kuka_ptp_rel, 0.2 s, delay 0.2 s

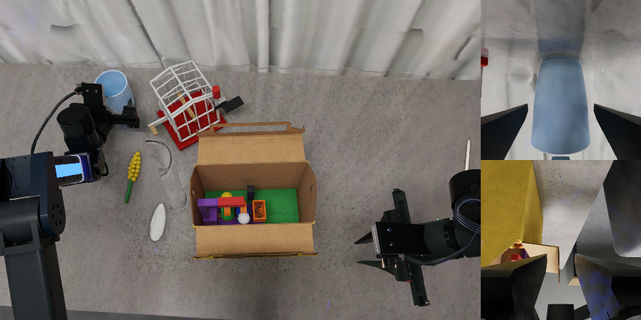R joints -13 92 59 -70 -43 -112, 242 -193 241, -3 70 -71, -100 -5 0, 29. L joints 11 155 92 41 13 5, 632 336 68, 91 -6 -41, 6 100 0, 83. Camera 138 -3 873, 39 2 -92, 2 -100 -2

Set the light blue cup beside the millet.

L: PTP_REL {A1 -0.06, A2 0.81, A3 1.62, A4 -0.83, A5 -0.06, A6 -0.02}
L: GRIP(83.6)
